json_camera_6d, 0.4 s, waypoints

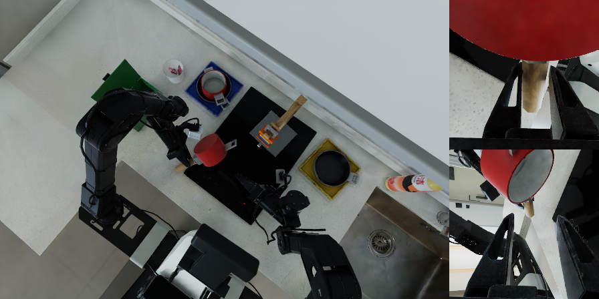R 53 89 768, -73 -60 32, 31 13 94, 36. L -119 40 817, 45 74 50, -5 58 -81, 21. Camera 900, 0 -17 -99
{"right": {"position": [0.053, 0.089, 0.768], "rotation": [0.606, -0.789, -0.097, 0.313, 0.126, 0.941], "gripper": 0.036}, "left": {"position": [-0.119, 0.040, 0.817], "rotation": [0.893, -0.335, -0.302, -0.054, 0.584, -0.810], "gripper": 0.021}}

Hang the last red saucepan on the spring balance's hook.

{"right": {"position": [0.017, 0.053, 0.786], "rotation": [0.524, -0.846, -0.099, 0.187, 0.001, 0.982], "gripper": 0.032}, "left": {"position": [-0.122, 0.044, 0.807], "rotation": [0.838, -0.402, -0.369, -0.161, 0.463, -0.871], "gripper": 0.000}}
